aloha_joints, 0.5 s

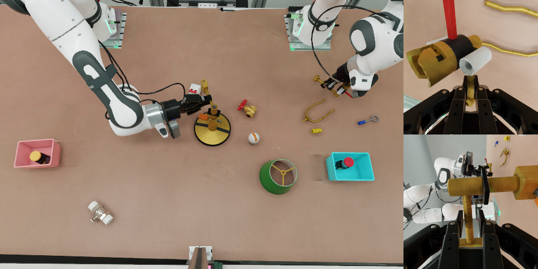R joints 11 45 20 -102 87 106 -54, 450 21 192, -31 95 0, -5 -1 -100, 26. L joints 55 -6 -51 -162 -25 142 -19, 304 530 68, -19 -19 -96, 71 -70 0, 13. Camera 889 6 1027, -34 -1 -94, -1 100 0
[0.964, -0.102, -0.883, -2.823, -0.443, 2.485, -0.334, 0.14, 0.191, 0.784, 0.357, -1.786, 1.522, 1.846, -0.944, 0.29]

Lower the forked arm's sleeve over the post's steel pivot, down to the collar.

[0.964, -0.102, -0.883, -2.823, -0.443, 2.485, -0.334, 0.00, 0.181, 0.774, 0.357, -1.793, 1.514, 1.836, -0.942, 0.30]
